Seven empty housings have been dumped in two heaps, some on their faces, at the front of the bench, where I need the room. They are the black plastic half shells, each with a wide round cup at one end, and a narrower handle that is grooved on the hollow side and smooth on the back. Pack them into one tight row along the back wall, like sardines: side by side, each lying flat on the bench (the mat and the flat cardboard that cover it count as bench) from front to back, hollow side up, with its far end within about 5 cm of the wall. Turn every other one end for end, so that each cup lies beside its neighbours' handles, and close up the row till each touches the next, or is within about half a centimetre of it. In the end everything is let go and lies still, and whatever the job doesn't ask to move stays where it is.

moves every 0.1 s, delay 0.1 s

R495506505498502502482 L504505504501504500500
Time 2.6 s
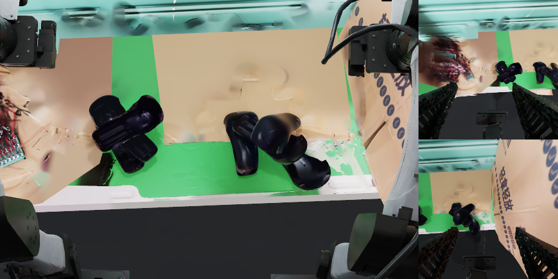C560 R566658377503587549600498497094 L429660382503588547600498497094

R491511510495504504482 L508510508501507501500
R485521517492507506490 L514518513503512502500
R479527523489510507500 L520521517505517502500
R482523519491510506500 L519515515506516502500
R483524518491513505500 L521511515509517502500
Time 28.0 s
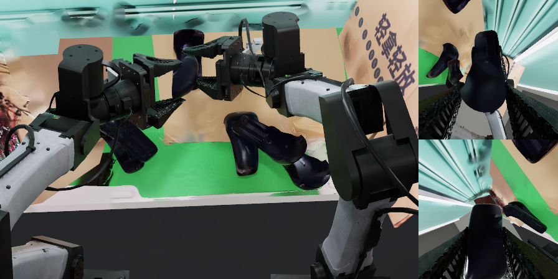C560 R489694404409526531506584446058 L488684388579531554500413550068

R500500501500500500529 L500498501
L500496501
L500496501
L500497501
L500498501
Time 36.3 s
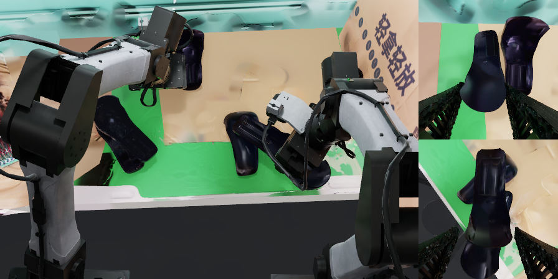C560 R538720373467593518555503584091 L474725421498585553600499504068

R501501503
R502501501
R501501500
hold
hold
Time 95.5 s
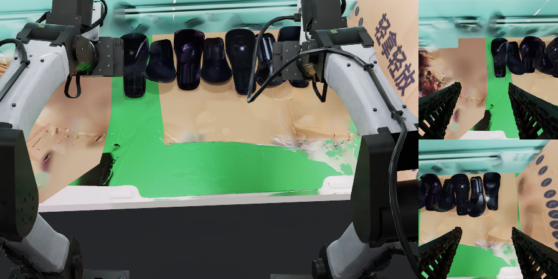C560 R544697406499584555600501500082 L447697408501583556600499500082

done
